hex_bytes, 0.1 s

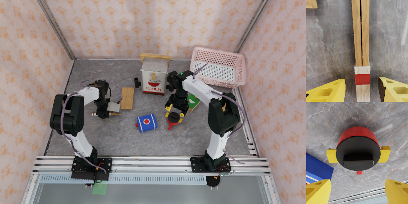R 127 831 423, -10 97 -22, 89 -1 -46, 61. L -275 923 461, 0 100 1, 2 1 -100, 36. Camera 939, 1 86 50, 100 -1 0

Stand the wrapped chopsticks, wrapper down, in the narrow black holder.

8008008008008008005797FD8057FD80080080098E
